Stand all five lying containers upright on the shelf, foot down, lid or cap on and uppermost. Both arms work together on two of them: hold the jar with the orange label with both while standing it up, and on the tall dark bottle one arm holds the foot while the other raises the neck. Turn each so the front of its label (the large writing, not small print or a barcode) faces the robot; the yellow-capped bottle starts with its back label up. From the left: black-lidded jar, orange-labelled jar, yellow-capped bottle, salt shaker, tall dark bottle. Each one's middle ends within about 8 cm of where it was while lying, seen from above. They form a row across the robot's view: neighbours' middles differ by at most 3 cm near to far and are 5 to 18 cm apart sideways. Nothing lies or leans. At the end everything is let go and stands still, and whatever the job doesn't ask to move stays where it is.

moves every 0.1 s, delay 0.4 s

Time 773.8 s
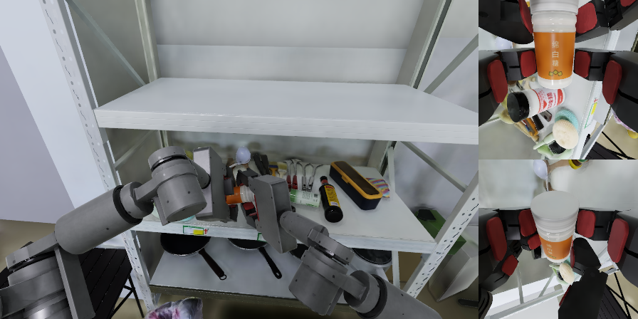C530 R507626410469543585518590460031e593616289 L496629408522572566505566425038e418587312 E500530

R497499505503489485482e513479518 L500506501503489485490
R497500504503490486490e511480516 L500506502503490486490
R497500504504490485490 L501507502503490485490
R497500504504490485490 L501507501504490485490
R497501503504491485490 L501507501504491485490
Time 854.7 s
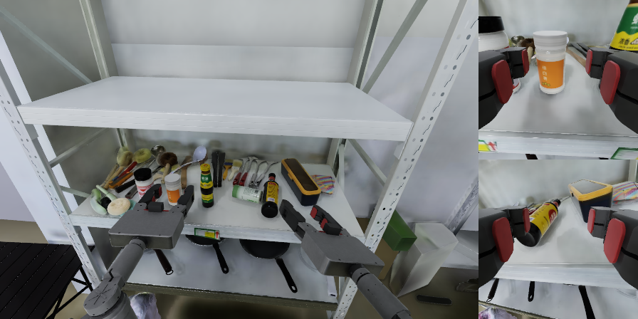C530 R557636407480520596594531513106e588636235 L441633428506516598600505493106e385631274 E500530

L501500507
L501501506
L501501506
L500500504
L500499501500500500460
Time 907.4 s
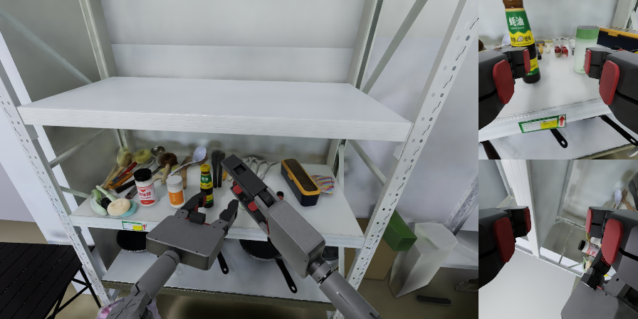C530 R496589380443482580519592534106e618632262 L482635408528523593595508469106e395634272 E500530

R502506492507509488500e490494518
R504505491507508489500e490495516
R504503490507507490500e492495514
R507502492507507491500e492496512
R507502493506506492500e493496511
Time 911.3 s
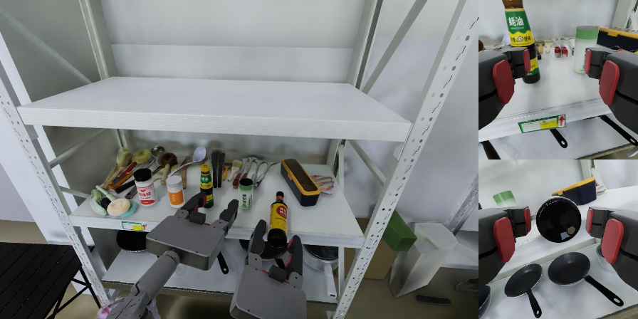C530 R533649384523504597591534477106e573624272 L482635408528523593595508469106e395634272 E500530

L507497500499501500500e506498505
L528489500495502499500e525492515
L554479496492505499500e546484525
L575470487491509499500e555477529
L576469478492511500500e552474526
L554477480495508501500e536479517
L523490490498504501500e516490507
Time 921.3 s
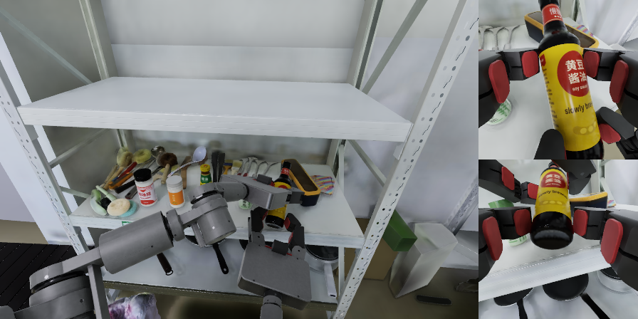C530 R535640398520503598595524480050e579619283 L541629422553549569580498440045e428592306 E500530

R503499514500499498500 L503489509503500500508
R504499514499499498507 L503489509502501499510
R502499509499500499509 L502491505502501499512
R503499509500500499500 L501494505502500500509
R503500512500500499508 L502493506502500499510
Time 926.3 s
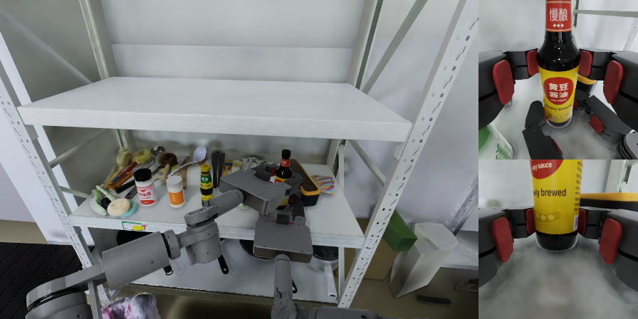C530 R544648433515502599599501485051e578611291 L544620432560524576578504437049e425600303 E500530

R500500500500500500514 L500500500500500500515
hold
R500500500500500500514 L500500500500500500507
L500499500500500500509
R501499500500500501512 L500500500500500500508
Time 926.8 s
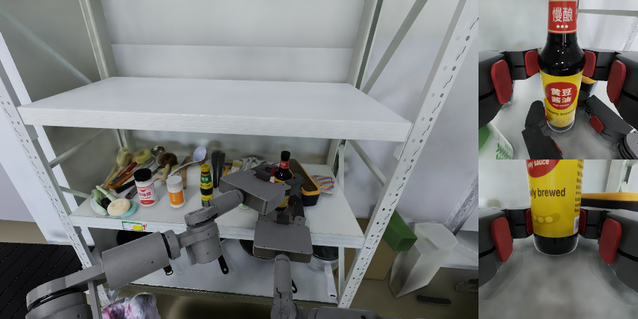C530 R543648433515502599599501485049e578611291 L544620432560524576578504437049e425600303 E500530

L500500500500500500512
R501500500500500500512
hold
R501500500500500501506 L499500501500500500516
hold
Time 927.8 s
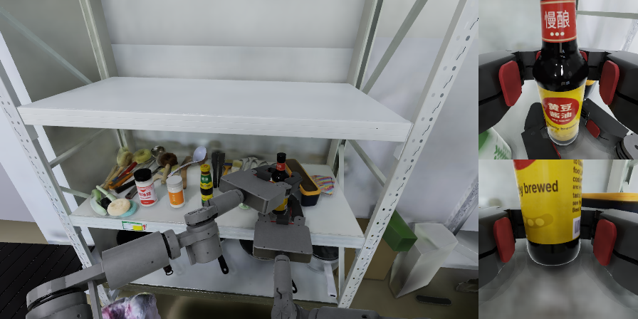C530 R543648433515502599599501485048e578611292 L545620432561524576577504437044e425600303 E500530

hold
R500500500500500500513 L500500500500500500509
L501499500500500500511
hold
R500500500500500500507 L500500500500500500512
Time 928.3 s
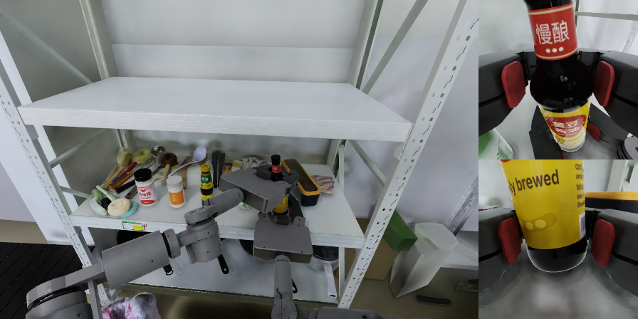C530 R543648433514502599599500485044e578611292 L544619433560524576578504437036e425599303 E500530

hold
hold
L499499500500500500526
hold
L500500500500500500506
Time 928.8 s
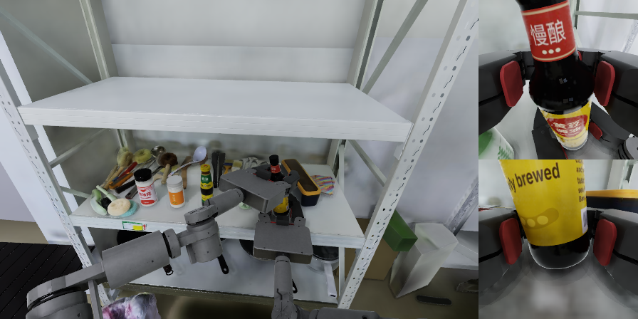C530 R543649432515503599599500485045e578611291 L544619433560524576578504437037e425599303 E500530

R499499500500500500506 L501500500500500500513
hold
L500499500500500500507
L500499500500500500506
R500499500500500500507
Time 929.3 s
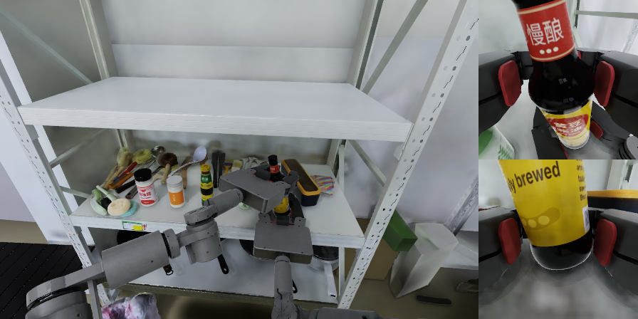C530 R543649432515503599599500485049e578611291 L544619433560524576578504437042e425600303 E500530

L500500500500500500512
hold
R500500500500500500510
L500499500500500500510
hold
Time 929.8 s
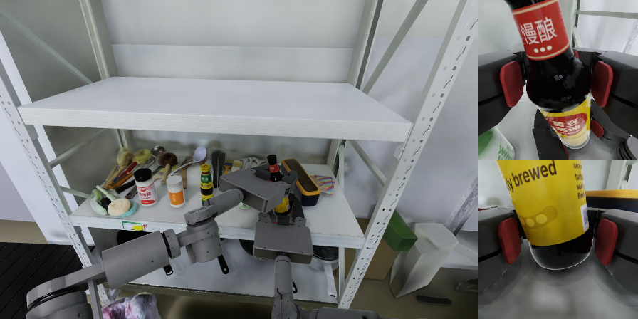C530 R544649432515503599599501485044e578611291 L544619433560524576578504437047e425599303 E500530

R500500500500500500506
L500500500500500500513
hold
R500500500500500500505
L500500500500500500513
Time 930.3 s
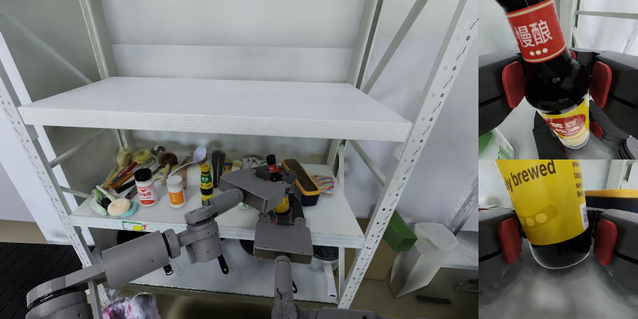C530 R544649432515503599599501485050e578611291 L544619433560524576578504437037e425599303 E500530

hold
R500499500500500500506
L499500500500500500516
hold
R500500500500500500509
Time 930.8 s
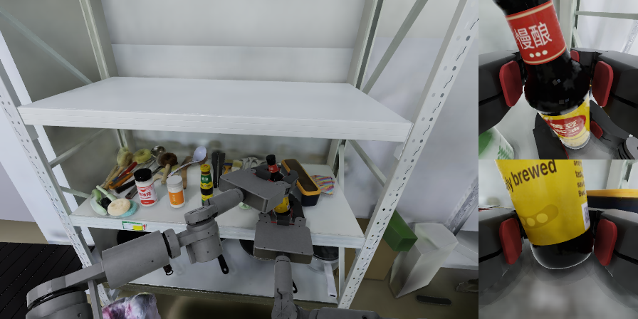C530 R544649432515503599599501485045e578611291 L544619433560524576578504437036e425599303 E500530

L501500500500500500514
hold
R500500500500500500506
L500499500500500500514
R500500500500500500510
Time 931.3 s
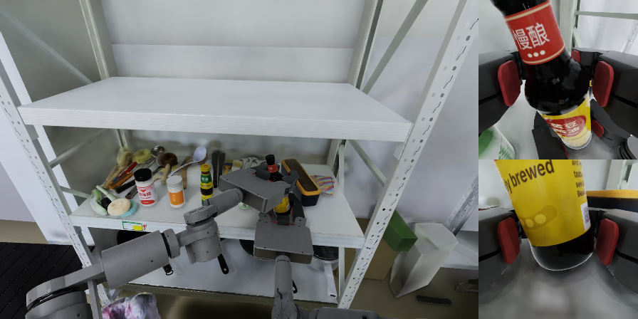C530 R544649432515503599599501485047e578611291 L544619433560524576578504437046e425600303 E500530

hold
L500500500500500500515
R500500500500500500505
L500499500500500500506
R500500500500500500512 L500500500500500500506
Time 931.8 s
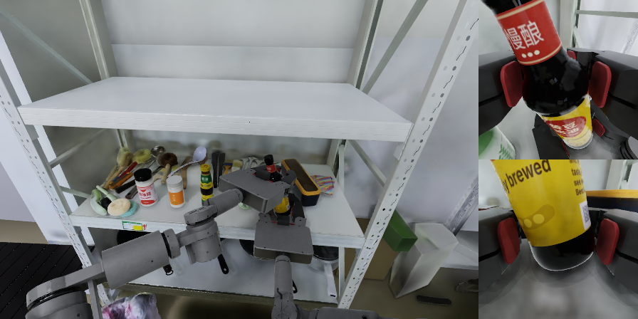C530 R544649433515503599599501485046e578611291 L544620433560524576578504437041e425600303 E500530

hold
R500499500500500500505 L500499500500500500509
L500500500500500500506
hold
R500500500500500500507 L500500500500500500510
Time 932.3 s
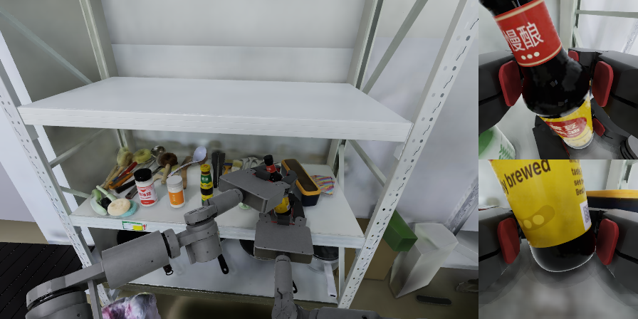C530 R544649433515503599599501485046e578611291 L544620433560524576578504437038e425600303 E500530

hold
R500500500500500500512
L500499500500500500511
R500500500500500500508
hold
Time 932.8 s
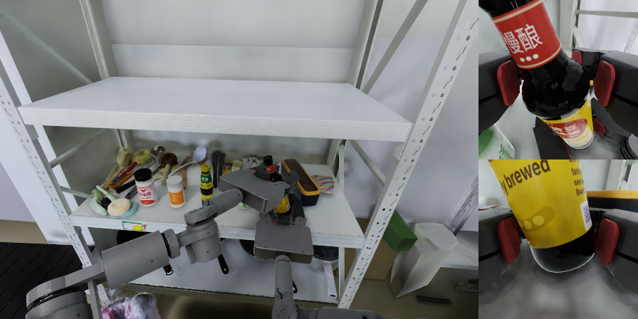C530 R544649433515503599599501485045e578611291 L544620433560524576578504437037e425600303 E500530

R500500500500500500511 L500500500500500500513
hold
hold
L500499500500500500513
hold
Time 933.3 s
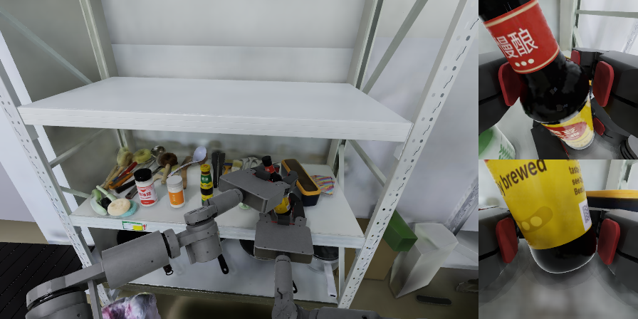C530 R544649433515503599599501485046e578611291 L544620433560524576578504437047e425600303 E500530

R500500500500500500505
L500500500500500500519
R500499500500500500512
L500500500500500500505
R500500500500500500516 L500500500500500500522
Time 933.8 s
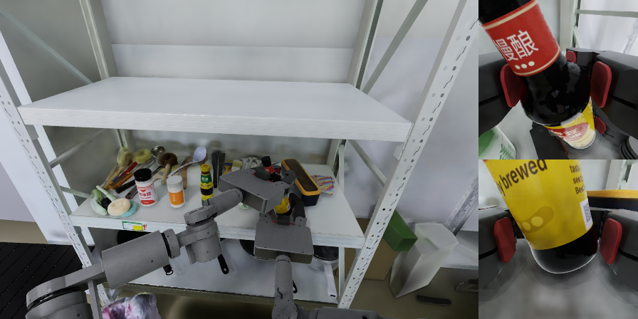C530 R544649433515503599599501485048e578611291 L543620433560524576578505438039e425600303 E500530

hold
R500499500500500500516 L500499500500500500506
L500500500500500500514
R500500500500500501514
L500499500500500500505
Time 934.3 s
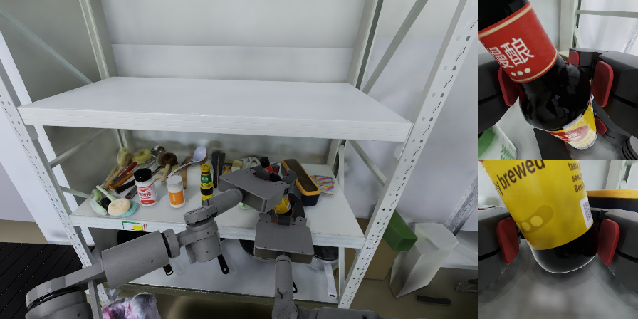C530 R544649433515503599599500485046e578611291 L543620434560524576578505438037e425600303 E500530

R500500500500500500518 L500499500500500500513
hold
R500499500500500500521 L501500500500500500509
L500500500500500500507
R500500500500500500521
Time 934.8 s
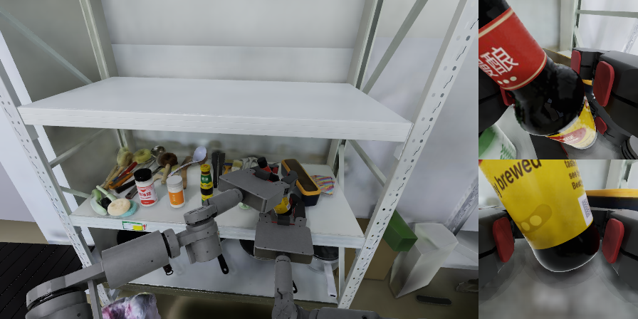C530 R544649433515503599599501485042e578611291 L543620434560524576578505438042e425600303 E500530

L500499500500500500514
R500500500500500500521
hold
R500500500500500500522 L500500500500500500517
hold
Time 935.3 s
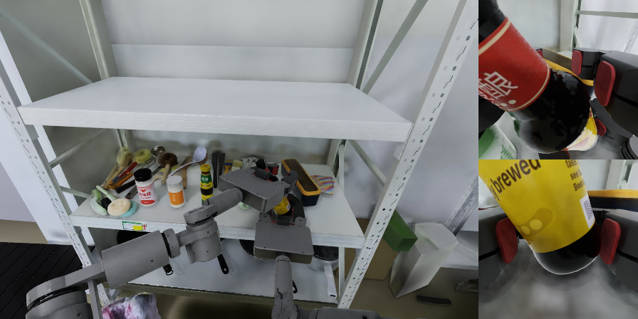C530 R544649433515503599599501485042e578611291 L543619434560524576578504438046e425599303 E500530

R500500500500500500524 L500500500500500500507
L500500500500500500508
R499500500500500501524 L504499498
R500499500 L508499496500500500516
R501499500500500500525 L509500495
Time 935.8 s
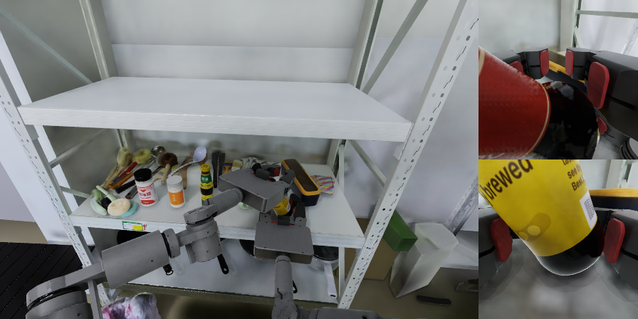C530 R544649433515503599599500485040e578611291 L543620434560524577578505438043e425599303 E500530

L506500496
R500500500500500500523 L504500497500500499521
R499500500 L506500497
R499500500500500500521 L506500497499500499513
R500500500 L506500497
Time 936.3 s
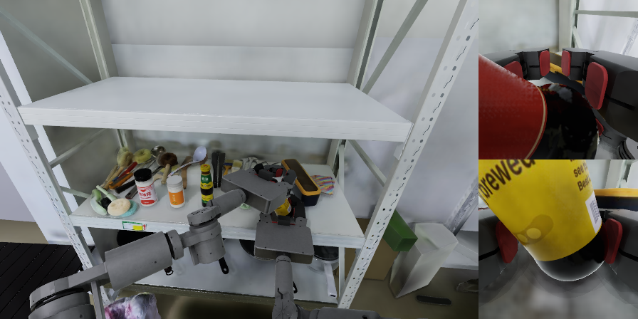C530 R545649433516503599599501484041e579611291 L545620432559524577578505438038e427599303 E500530

R500499500500500500517 L505500497
L503500498500500500520
R499500500500500500520 L504500498
L504500498499500499512
R499500499500500500528 L504499497
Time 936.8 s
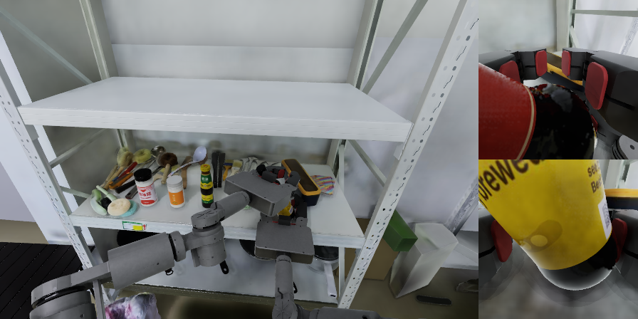C530 R546649433516503599599501484043e579611291 L548620431560524576578505437039e428598303 E500530

L504500498
R500500500500500500514 L504500498499499499522
L504500498
R500499500500500500515 L503500498499500498516
R500500500500500500495 L503499498
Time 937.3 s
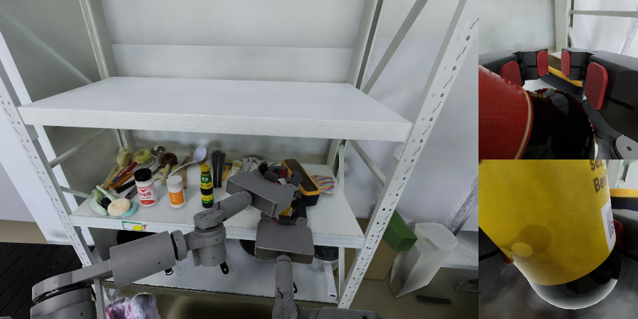C530 R546649433516503599599501484039e578612291 L550619430560524576578506437037e428596304 E500530

R499499500500500500508 L504500497
L503500498499499499516
L504500498
R500499500500499501510 L503500499498499498521
L501500499499500499495
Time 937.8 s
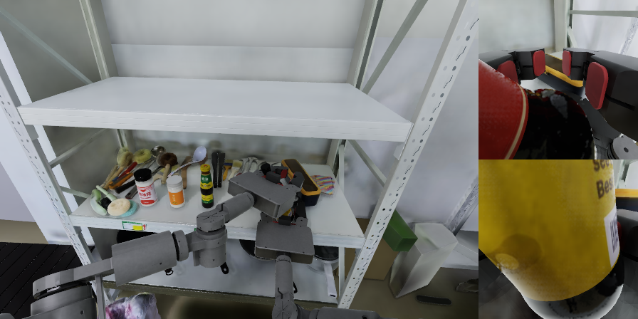C530 R546649433516503599599500484050e579611291 L551620429560524577578506437040e428595305 E500530

R500499500500500500505e498500499 L501500499499500499509
R500500500500500499505e496500498 L500500500500500499510
hold
R500500500500500500506 L501500499498500498517
L501500499
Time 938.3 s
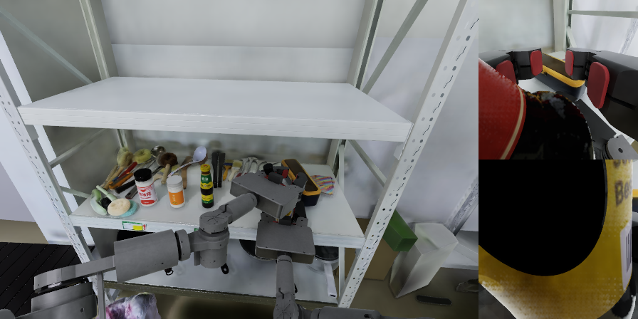C530 R545649433516503599599501484049e580611292 L552620429559524577578506438045e429593305 E500530

L500500500500500500512
R500500500500500500506
hold
L499500500499500500519
R500500500500500500509 L500499500
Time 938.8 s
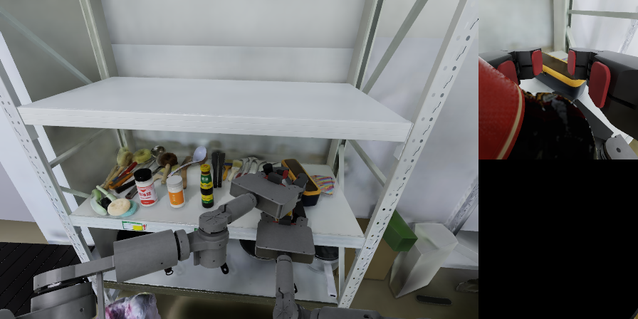C530 R546649433516503599599501484044e579612292 L553620429560524576578504438047e429593305 E500530

L500500500499499499516e502502498
Le502503497
R500500500500500500505
L500500500500500500513
R500500500500500500505
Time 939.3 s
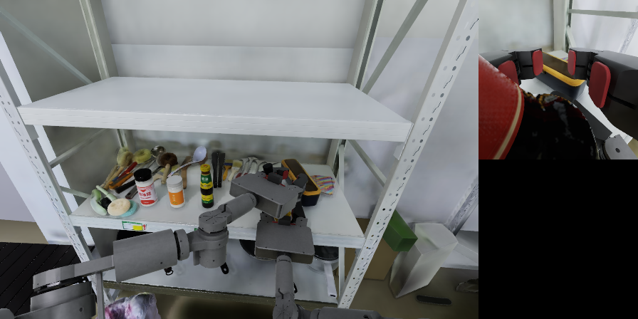C530 R545649433516503599599501484046e579612292 L552620429560525576578504438045e428593305 E500530

L500500500499500499516
hold
R500499500500500500507 L500499500500500499510
L499500501500500500505
hold
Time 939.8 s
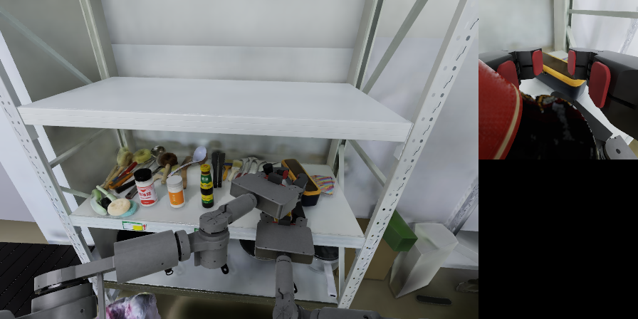C530 R545649433516503599599501484045e579612291 L553620428559525577578505438043e429593305 E500530

R500500500500500500507 L500500500499499499517
hold
L501499500500500499512
R500500500500500500507
hold
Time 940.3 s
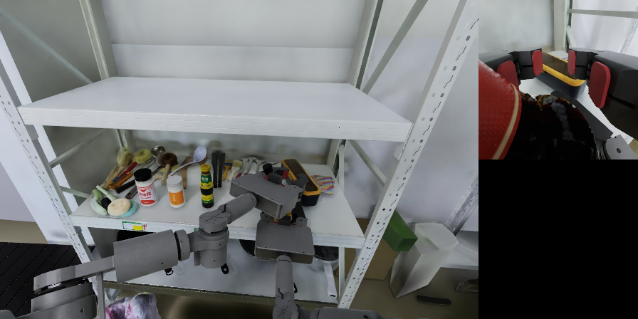C530 R545649433516503599599501484048e579612291 L552620429559525577578505438039e429593305 E500530

L499501500499500500521
hold
L500499500499499498517
L500499501501500500495
hold
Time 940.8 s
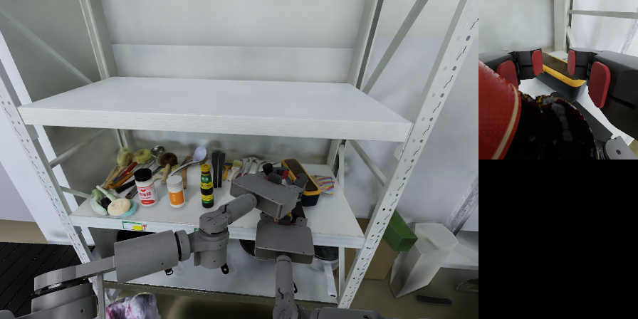C530 R545649433516503599599501484048e579612291 L552620429559524577578505438036e429593305 E500530

L499501500500500500515
R500499500500500500506
L500499500499500499516
hold
R500499500500500500507 L500500500500500500509
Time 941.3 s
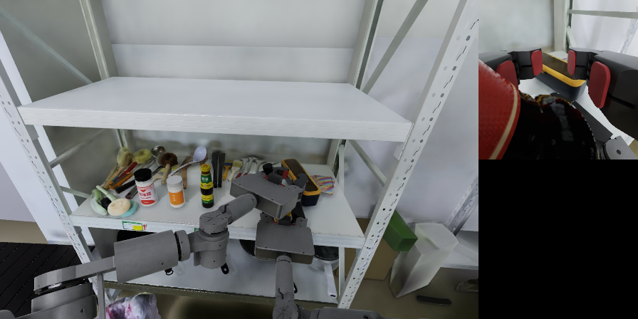C530 R545649433516503599599501484044e579612291 L552620429560524577578505438033e429593305 E500530

L499500501500500500512
hold
R500500500500500500507 L500500500499499499521
hold
L501499499500500500511
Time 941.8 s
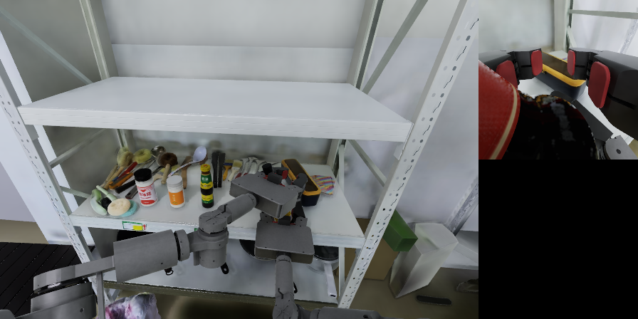C530 R545649433515503599599500485045e579612292 L552620429560524576578505438034e429593305 E500530

R500500500500500500509
hold
L499500501499500499521
hold
L500500500499499499518
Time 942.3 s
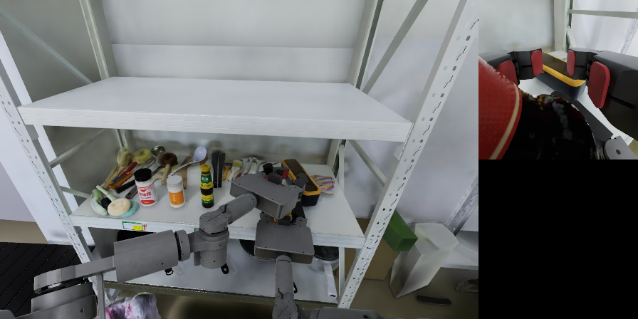C530 R545649432515503599599501485046e579612292 L553620428559524577578505438036e429593305 E500530

R500500500500500500507
L501499500501500500505
L499500500500500500513
R500499500500500500508
L499500501499500499515
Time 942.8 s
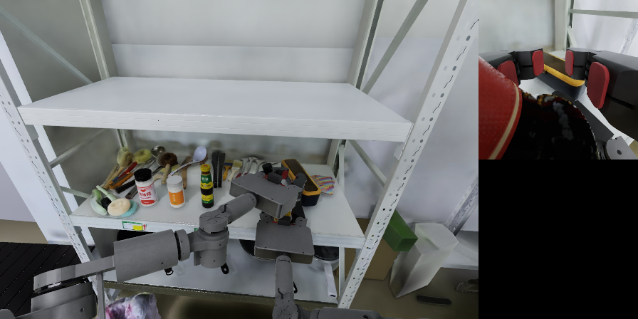C530 R545649432515503599599501485049e579612292 L552620429559525577578505438039e429593305 E500530

hold
hold
L500500500500500500513
hold
L500500500499499499512
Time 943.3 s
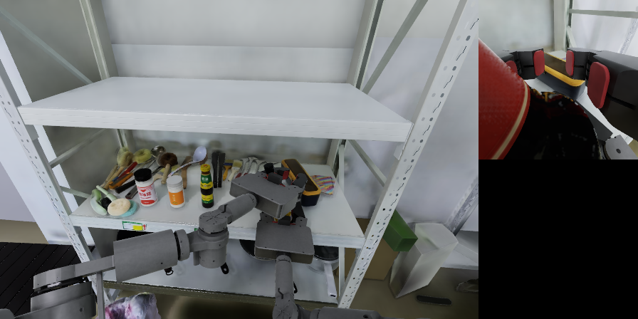C530 R545649433515503599599501485049e579611292 L553620428560525576578505438039e429593305 E500530

hold
R500500500500500500507
L499500501500500500513
hold
R500500500500500500505 L500500500499500499515
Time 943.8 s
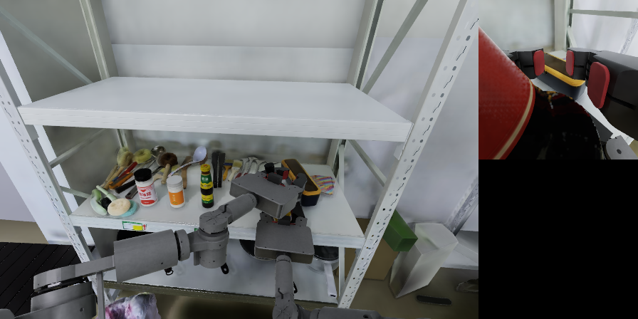C530 R545649433515503599599501485045e579611292 L553620428559525577578505438040e429593305 E500530

hold
R500500500500500500505 L500499500500500499510
hold
hold
R500500500500500500508 L500501500499500500516
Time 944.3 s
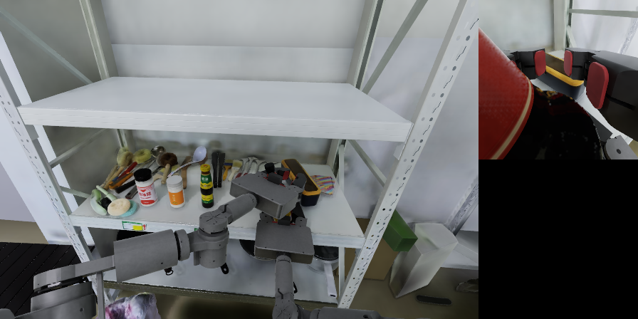C530 R545649432515503599599501485044e579612292 L553620428560525576578505438041e429593305 E500530

hold
L500500500500500499511e502503498
Le502504497
hold
L499500500499499500521
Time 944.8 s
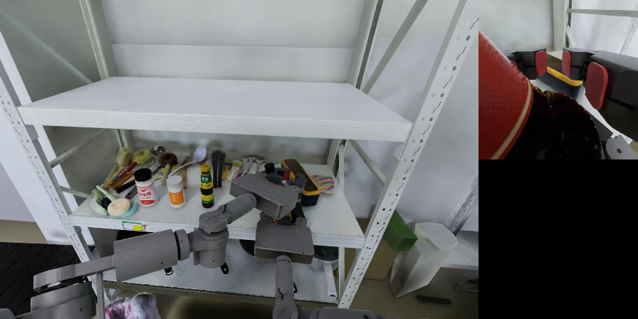C530 R545649432515503599599501485045e579612291 L553620428560525576578505437039e429593305 E500530

hold
L501499500499500499516
R500499500500500500508
hold
L499500500500500500512
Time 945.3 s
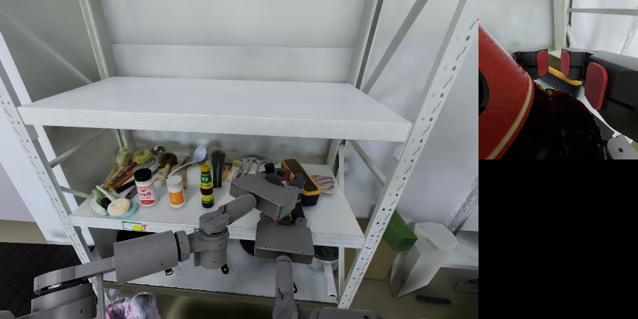C530 R545649432515503599599501485044e579612291 L552621428559525577578505438037e429593305 E500530

hold
L500500501499499499516
R500500500500500500505
L500499499500500499510
L499500500500500500505
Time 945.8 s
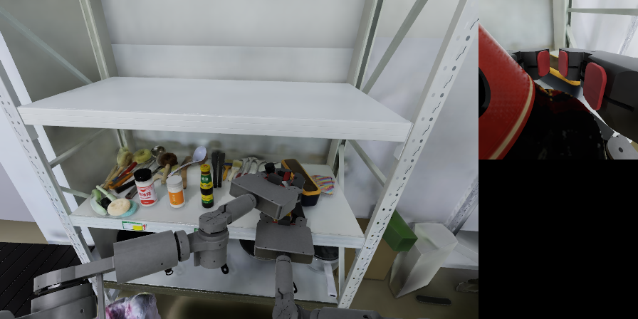C530 R545649432515503599599501485044e579612292 L552620428560525576578505437034e429593305 E500530

R500500500500500500508
L499501501499500499516
hold
L500500500500500499510
hold
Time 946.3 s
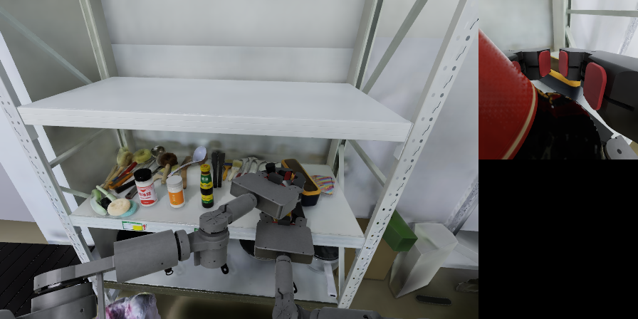C530 R545649432515503599599501485046e579612292 L553620428560524576578505438034e429593305 E500530

R500500500500500500507
L499501500500499500517
hold
R500500500500500500505 L501499500499500499516
hold
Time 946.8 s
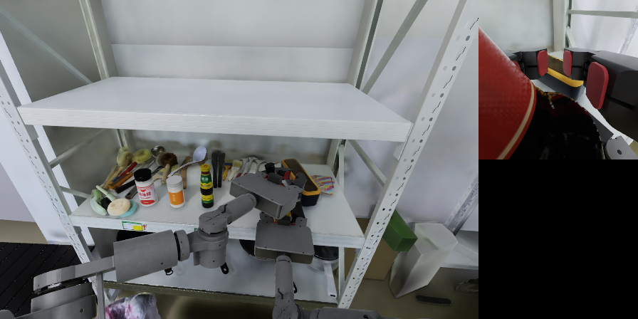C530 R545649432515503599599501485048e579612291 L553620429560524576578505438041e429593305 E500530

L500499500500500500505
L500500500500500500513
hold
R500500500500500500507 L500500500499500499516
hold
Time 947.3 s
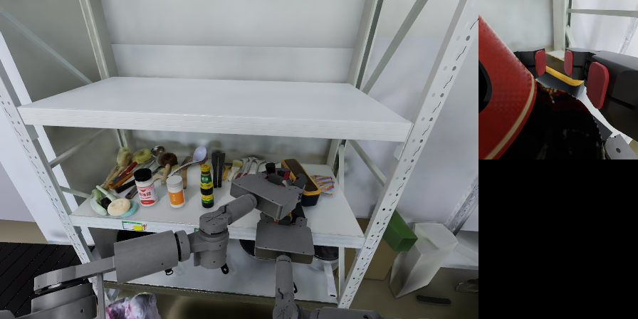C530 R545649433515503599599501485049e579612291 L553620428560524576578504438042e429593305 E500530

L500499500500500499511
hold
hold
R500500500500500500505 L500500500500500501515
hold
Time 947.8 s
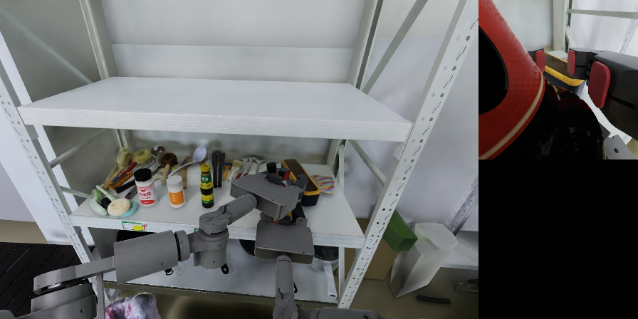C530 R545649433515503599599501485048e579612291 L553620428560524576578504437046e429593305 E500530

L499501500500500500506
R500499500500500500508 L500499500500500500509
hold
L500500500500500500512
hold
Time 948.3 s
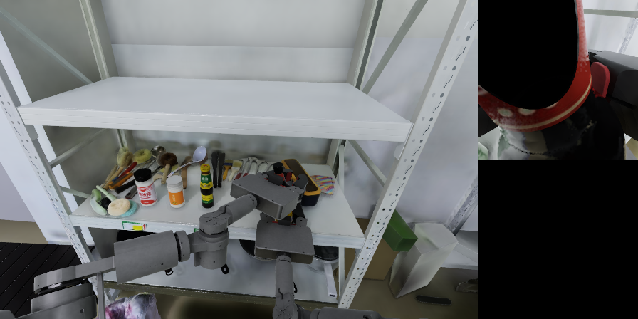C530 R545649433515503599599501485040e579612291 L553621428560525576578504437038e429593305 E500530

hold
R500500500500500500508 L500500500500500500514
hold
L500500500500500500509
hold
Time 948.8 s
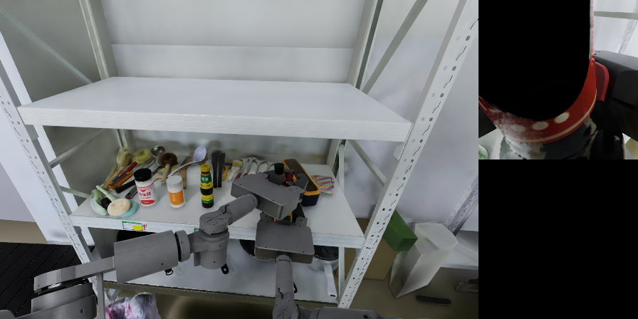C530 R545649433515503599599501485044e579612291 L554620427561524576577504437038e429593305 E500530

hold
R500500500500500500505 L500499500500500500514
hold
L500500500500500500508
R500500500500500500507
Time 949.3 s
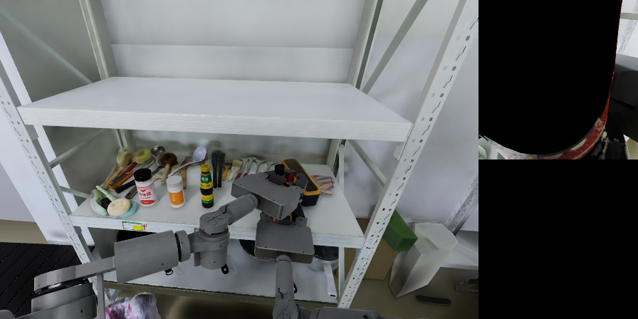C530 R545649433515503599599501485045e579612291 L554620427561524576577504437034e429593305 E500530

hold
R500499500500500500505 L500499500500500500522
hold
L500500500500500500515
R500500500500500500508
